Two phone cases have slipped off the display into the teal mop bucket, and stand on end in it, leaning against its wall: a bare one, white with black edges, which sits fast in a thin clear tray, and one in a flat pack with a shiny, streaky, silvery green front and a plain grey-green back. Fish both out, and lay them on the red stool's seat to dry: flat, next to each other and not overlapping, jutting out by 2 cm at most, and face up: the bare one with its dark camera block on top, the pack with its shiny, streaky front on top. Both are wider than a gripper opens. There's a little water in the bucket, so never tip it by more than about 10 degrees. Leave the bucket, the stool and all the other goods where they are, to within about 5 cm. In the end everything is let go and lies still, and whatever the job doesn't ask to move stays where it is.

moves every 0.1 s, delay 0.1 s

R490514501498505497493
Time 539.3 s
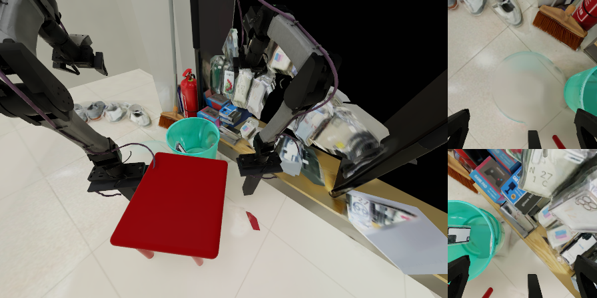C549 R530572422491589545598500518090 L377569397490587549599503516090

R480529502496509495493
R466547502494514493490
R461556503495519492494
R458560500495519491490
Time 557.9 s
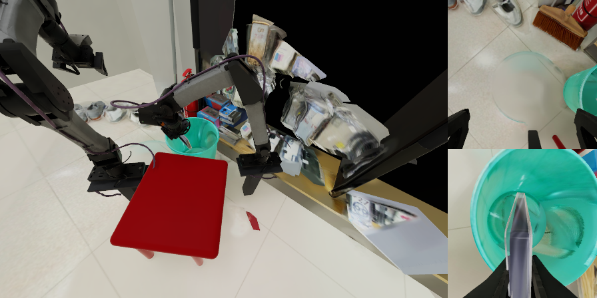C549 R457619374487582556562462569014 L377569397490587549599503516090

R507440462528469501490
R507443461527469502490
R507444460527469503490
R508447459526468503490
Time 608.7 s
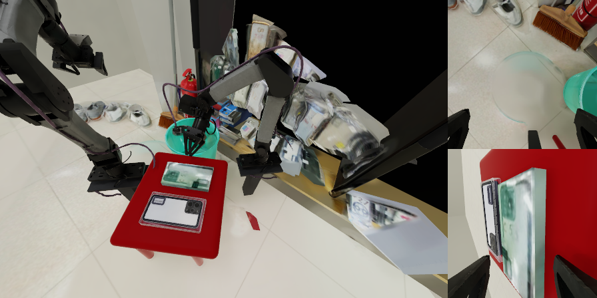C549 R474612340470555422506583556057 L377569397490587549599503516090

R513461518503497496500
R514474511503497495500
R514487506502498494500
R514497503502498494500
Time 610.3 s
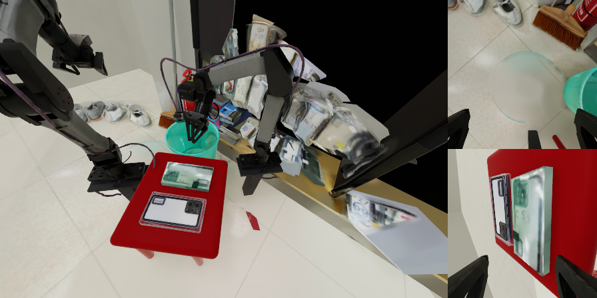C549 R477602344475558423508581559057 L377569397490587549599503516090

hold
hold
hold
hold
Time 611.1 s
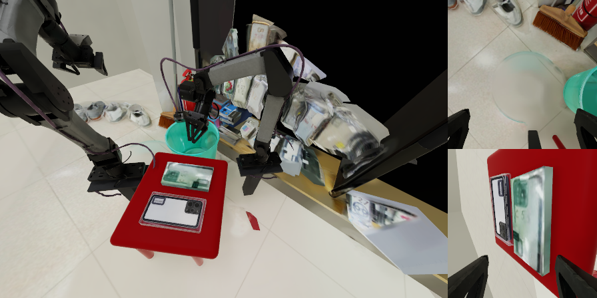C549 R477602344475558423508581559057 L377569397490587549599503516090

done
